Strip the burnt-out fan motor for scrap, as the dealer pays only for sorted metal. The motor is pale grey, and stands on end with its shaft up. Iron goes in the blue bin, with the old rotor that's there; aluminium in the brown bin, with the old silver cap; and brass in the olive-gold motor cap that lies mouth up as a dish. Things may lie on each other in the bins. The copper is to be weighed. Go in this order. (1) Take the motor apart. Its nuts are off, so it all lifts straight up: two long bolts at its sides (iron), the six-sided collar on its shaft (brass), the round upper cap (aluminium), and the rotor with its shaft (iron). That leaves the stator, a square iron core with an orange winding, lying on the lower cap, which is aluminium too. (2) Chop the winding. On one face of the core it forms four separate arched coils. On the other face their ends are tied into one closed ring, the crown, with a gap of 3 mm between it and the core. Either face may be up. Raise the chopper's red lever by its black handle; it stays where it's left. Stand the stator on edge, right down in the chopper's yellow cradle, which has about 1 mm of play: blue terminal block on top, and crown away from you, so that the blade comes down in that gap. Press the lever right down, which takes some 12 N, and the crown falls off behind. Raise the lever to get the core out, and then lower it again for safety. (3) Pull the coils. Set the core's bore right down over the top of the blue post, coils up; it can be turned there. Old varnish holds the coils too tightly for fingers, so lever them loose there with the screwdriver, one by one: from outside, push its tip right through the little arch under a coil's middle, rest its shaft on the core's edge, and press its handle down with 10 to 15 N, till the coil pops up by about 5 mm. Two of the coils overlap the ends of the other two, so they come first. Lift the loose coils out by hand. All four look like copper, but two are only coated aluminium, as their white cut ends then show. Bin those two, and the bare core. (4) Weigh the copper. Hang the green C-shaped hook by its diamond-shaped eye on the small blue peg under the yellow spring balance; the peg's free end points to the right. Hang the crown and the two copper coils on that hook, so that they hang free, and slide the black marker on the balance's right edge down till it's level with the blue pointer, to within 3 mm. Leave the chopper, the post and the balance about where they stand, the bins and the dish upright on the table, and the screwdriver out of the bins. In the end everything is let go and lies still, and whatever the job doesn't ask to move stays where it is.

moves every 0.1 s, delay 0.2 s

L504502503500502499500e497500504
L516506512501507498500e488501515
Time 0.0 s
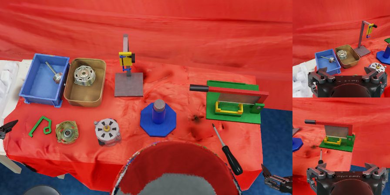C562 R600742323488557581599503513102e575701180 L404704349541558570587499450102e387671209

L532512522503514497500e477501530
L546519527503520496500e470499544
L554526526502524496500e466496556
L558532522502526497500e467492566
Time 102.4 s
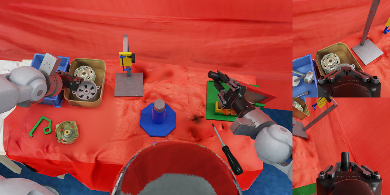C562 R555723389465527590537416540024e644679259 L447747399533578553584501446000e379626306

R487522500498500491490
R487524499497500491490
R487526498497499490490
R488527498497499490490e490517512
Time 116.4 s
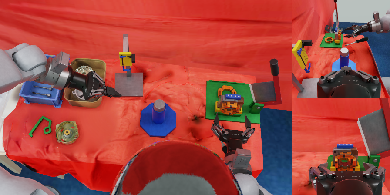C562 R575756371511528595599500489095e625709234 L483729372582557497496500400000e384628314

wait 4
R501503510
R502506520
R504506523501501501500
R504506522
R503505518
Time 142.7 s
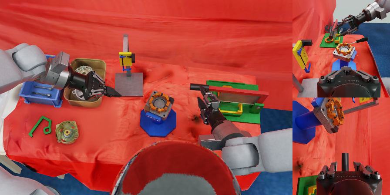C562 R545738381477541588505410543045e628645306 L483729372582557497496500400000e384628314

R506506500
R506506500
R506506500
R506506500
R504504499
R503503499
R502502500
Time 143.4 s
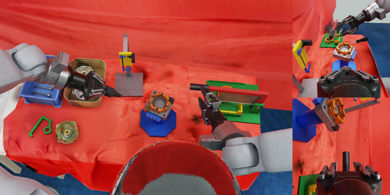C562 R546739381478541588504410543045e628645306 L483729372582557497496500400000e384628314

R502502500
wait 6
R506504489495505505500
R511509479490510509500
R511509474488512511500e508498489
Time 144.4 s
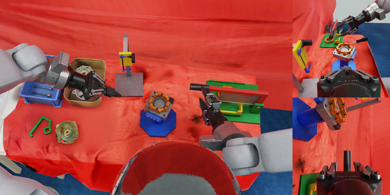C562 R549741380481544588507411546045e629646305 L483729372582557497496500400000e384628314

R510508475488512511500e506493491
R510506476489511510500
R511507476489511510500
R511507476489511510500e508492486
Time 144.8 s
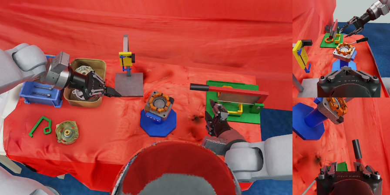C562 R555746369489557581530424558045e633645299 L483729372582557497496500400000e384628314

R511508475489511510500e506489488
R511507476489511510505
R512508476489512510505
R512507477489512510500
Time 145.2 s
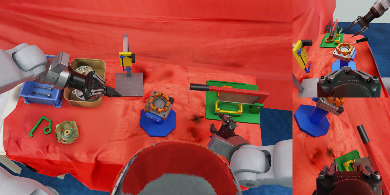C562 R560751358492570571550441563046e637643292 L483729372582557497496500400000e384628314

R511507477489511510500e509490478
R512506478490511510500e508489477
R513507477489511510500
R513508476488512510500
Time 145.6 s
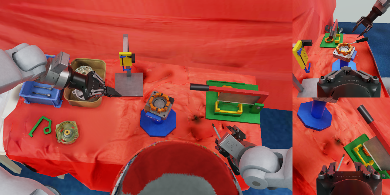C562 R565755348493580559568461561049e642642282 L483729372582557497496500400000e384628314

R514507478489512510500
R509504488494507505500
R509504490495507504500e502495488
R508505486493507506500e503495485
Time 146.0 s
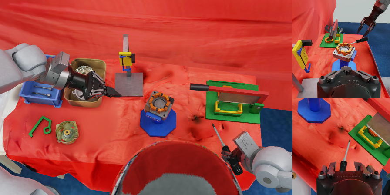C562 R570759339490587548581479555049e646642270 L483729372582557497496500400000e384628314

R510504488494507506500
R507502494497504503500
R505502495497504502500
R504502493496504503500e500495496
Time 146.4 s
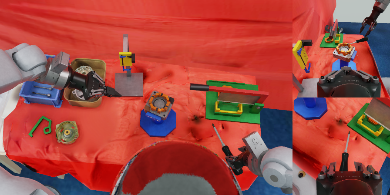C562 R573761334487590542587490549049e647641265 L483729372582557497496500400000e384628314

R505502494497503503500e500493496
R505501496498503502500
R504501496498503502500
R503501496498502502500
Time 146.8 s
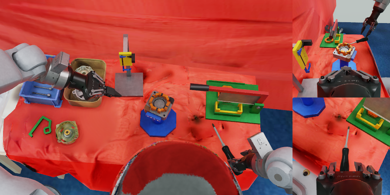C562 R574762331486592538589495545049e647640262 L483729372582557497496500400000e384628314

R503501496497502502500e499494501
R503501496497503502500e498492503
R503500500
hold
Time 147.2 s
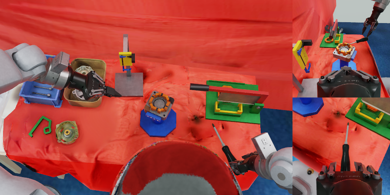C562 R575763329484593534591500541049e647639261 L483729372582557497496500400000e384628314

hold
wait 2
R498509505
R496519509
R497523507
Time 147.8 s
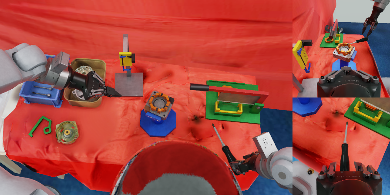C562 R575764330484592535591501541049e646639264 L483729372582557497496500400000e384628314

R497522506500500500500
R498518505
R499515503
R499508502500500499460
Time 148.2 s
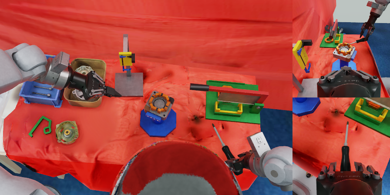C562 R574772333484592535591501541049e644639275 L483729372582557497496500400000e384628314

R500503500500500499460
R499501500500500500463e501503497
R499500500500500500480
R500500500500499500480
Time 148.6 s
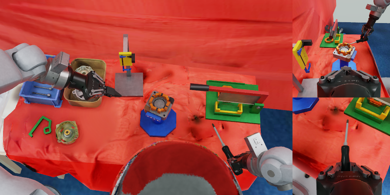C562 R573774334484592535591500540022e643641278 L483729372582557497496500400000e384628314

R500500499500499500480
R501489499
R501478499
R498459501
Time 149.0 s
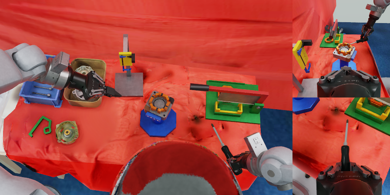C562 R574773333485593535591500541022e644640274 L483729372582557497496500400000e384628314

R498446500
R496463503
R496487503
hold
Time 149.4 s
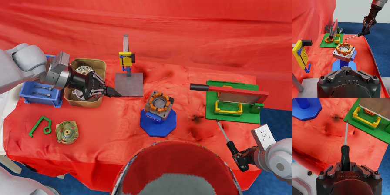C562 R574757334484592535591500541022e646637263 L483729372582557497496500400000e384628314

hold
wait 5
R499499503501499500490e500499502
R495495511502496501490e498495506
R489491521504491503490e497490512
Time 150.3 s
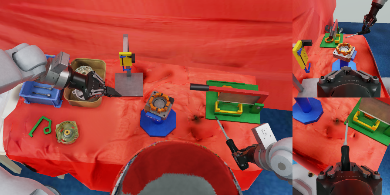C562 R573757333484592535591500542022e646636263 L483729372582557497496500400000e384628314

R486486531507486503490e495486517
R484483532507482503490e492482520
R482481529507479502490e490479522
R484481526506478500490e488477523
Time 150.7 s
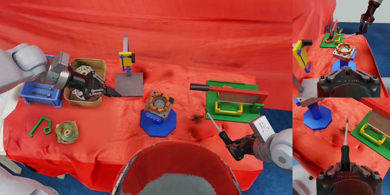C562 R566752342471588537580502560022e644632268 L483729372582557497496500400000e384628314

R486482518503477499490e487477522
R491483513502476498490e486478520
R496486509501478497490e487479517
R500489505500482496490e488482515
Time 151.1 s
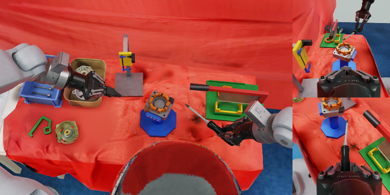C562 R559745348459587528554498584022e639623276 L483729372582557497496500400000e384628314

R502492503500486496490e490486511
R502495503500492497490e494492506
R501497503e497497503
R500498502
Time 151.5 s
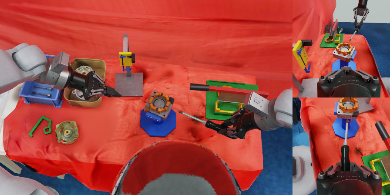C562 R559742348459589518535497593022e636618281 L483729372582557497496500400000e384628314

hold
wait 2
R495500503
R490501506
R488501506
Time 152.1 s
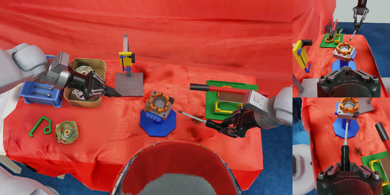C562 R558741349459589519535497594022e635617282 L483729372582557497496500400000e384628314

R489502505
R491503505
R492504504
R493503504
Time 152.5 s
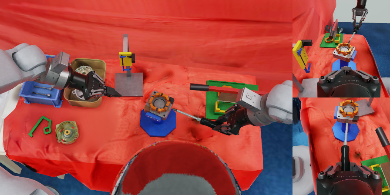C562 R554742351459589519535497594022e633617286 L483729372582557497496500400000e384628314

R492503504
R491503505500500501490
R490503505
R490503506500500502490
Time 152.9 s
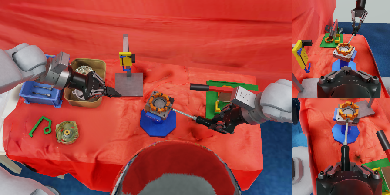C562 R551743353459589519535497594022e631617290 L483729372582557497496500400000e384628314

R489503506
R493507504503501506490
R495511502505500510490
R498515499505501512490
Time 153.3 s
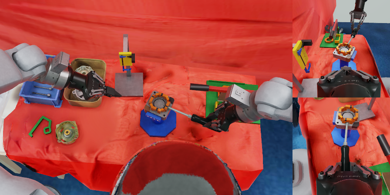C562 R547744355455587521535496594022e631620292 L483729372582557497496500400000e384628314

R498514501505501512490
R498514501505501512490
R498514502505501511490
R498514501505501512490
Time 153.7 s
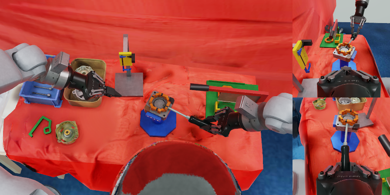C562 R545749355441576527535495593022e636629289 L483729372582557497496500400000e384628314

R499514502506501512490
R498513502505501511490
R498512502504500508490
R498511502503500507490
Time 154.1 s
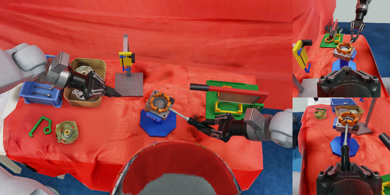C562 R544754356429562533537493593022e639638288 L483729372582557497496500400000e384628314

R500508501501501504490
R499507501501501502490
R498508502502501503490
R498509502502501504490
